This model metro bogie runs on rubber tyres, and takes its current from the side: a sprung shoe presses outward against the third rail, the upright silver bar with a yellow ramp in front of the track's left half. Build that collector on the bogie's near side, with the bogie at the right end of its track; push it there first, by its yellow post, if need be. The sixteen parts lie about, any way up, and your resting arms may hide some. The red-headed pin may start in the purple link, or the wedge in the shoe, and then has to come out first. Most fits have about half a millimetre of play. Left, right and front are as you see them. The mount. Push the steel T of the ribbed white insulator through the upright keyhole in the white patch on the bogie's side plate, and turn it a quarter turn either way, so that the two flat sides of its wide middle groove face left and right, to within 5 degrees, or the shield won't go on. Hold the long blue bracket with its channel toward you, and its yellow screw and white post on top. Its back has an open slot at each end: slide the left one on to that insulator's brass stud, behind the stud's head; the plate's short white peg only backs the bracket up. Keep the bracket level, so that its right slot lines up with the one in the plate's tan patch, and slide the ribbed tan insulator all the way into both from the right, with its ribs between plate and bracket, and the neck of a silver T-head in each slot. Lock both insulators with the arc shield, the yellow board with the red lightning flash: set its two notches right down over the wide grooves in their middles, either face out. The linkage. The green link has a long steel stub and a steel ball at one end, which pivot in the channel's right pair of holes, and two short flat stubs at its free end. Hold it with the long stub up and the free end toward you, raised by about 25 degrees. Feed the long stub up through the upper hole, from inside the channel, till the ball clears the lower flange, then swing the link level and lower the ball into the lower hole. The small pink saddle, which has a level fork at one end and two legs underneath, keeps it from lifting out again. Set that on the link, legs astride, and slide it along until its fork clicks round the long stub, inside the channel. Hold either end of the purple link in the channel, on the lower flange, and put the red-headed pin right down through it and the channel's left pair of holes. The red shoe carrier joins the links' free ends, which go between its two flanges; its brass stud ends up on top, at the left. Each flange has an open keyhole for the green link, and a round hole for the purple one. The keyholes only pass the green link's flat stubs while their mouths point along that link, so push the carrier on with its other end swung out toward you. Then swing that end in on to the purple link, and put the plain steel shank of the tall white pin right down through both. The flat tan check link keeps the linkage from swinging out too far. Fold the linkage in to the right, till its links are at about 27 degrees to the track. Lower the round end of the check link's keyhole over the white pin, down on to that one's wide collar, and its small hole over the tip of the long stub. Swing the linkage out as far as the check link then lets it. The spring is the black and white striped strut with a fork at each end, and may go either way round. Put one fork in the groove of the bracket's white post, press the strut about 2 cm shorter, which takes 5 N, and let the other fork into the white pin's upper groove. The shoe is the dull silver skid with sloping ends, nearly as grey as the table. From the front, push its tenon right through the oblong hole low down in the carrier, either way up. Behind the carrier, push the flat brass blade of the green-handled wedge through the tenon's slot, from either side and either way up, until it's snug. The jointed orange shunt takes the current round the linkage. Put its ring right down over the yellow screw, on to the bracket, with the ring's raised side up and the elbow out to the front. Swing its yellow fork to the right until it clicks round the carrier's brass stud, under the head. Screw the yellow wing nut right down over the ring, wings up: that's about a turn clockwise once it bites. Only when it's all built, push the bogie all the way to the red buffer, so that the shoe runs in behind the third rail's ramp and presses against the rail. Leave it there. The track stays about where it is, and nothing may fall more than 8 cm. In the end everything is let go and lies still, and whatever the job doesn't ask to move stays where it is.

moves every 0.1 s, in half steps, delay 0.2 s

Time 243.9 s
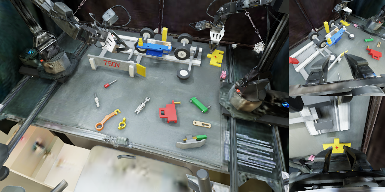C552 R588663449498600501535500594038 L477627415572556542552496415046

R497508492497500500500 L489524495507502507500
R497496503501502501500 L487524493506502508500
L488524492507504507500
L490524493506504506500
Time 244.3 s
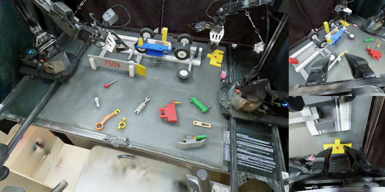C552 R588663449498600501535500594038 L476627415571556542553496415046

R497504497 L490522493506504506500
R496504499 L490522493506504506500
R497504497 L489524495507502507500
R497504497 L489524495507502507500
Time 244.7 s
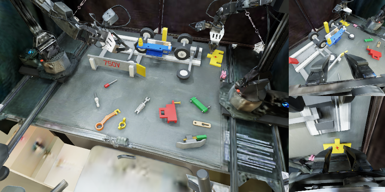C552 R588662449498600501535499594038 L477627415572556542552496415046

R497504497 L489524495506502508500
R497504497 L490524493504504507500
R497504497 L490522493506504506500
R496502499 L490520493506502506500
R497502497 L489522495507502507500
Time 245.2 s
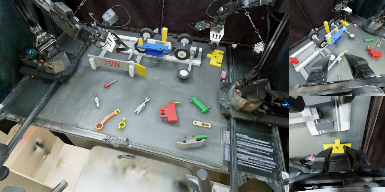C552 R588662449498600501535499594038 L477627415571556541552496415046

R497502497 L490522493507504507500
R497504497 L490522493506502506500
R497504497 L490522493506504506500
R498526493494500500500 L490522493507504507500
R500546486492500500500 L489522495507502507500
R501548484492500500500 L490522493506502506500
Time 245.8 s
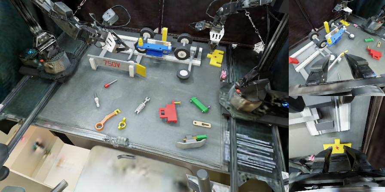C552 R588663449498600502535499594038 L476627415571556542553497415046

R501548482493500502500 L490524493506502506500
R502548483494500500500 L490524493506504506500
R504542484 L490522493504504507500
R502538483494498500500 L490522493506504508500
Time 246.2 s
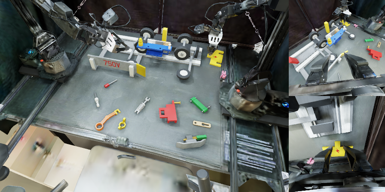C552 R588669449497600501536500593038 L476627415571556542553496415046

R502536483493500499500 L489524495507502507500
R504532484493500499500 L489522495506502506500
R501516490497500500500 L490522493506502506500
R500502497501500501500 L490522493506504506500
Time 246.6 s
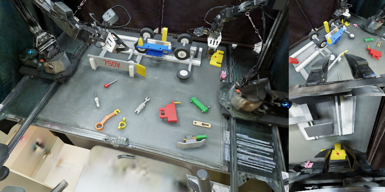C552 R588672449497600501535500594038 L476627415571556542553497415046

L490522493506504506500
R501502493 L490522493507502507500
R501504493 L489524495507502507500
R501504490 L490522493506504506500
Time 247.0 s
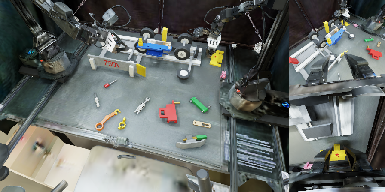C552 R587672450496600502536499593038 L476627415571556542553497415046

R503504491 L490524493506502506500
R501504490 L490522490504504507500
R501504490 L488524492504504507500
R501506490 L489522495506502506500
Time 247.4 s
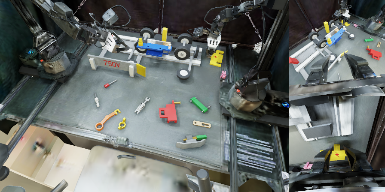C552 R587672450496600502536499593038 L476627415571556542553496415046

R501506490 L490522493507504507500
R503504491 L490522493506504506500
R504506490 L490522493506502506500
R501506490 L489522495507502507500
R501506490 L490522493507504507500
R501506490 L490524493506504506500
R501506490 L490524493506504506500
R501504490 L490522493504502507500
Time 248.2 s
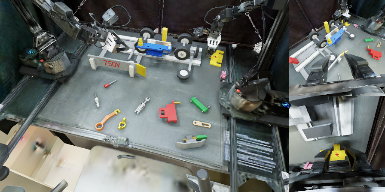C552 R587672450496600502536499593038 L477627415571556542553496415046

R504512484493500499500 L489522495506502508500
R505518480493500499500 L489522495506502506500
R506522476490500499500 L490522493506504506500
R506522476490498499500 L490522493506504506500
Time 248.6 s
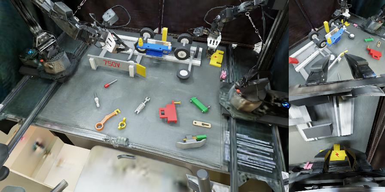C552 R587672450496600502536499593038 L476627415571556542553496415046

R505518480493500499500 L489524495507502507500
R504516482493500499500 L489522495507502507500
R503506491497500500500 L490522493507502507500
R500496500500500500500 L490522493506504506500
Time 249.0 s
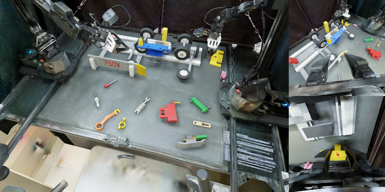C552 R587673449497600501535500594038 L476627415571556542553497415046

L491522492506504506500
L490522493506504506500
L490522493506504506500
L490522493506502506500
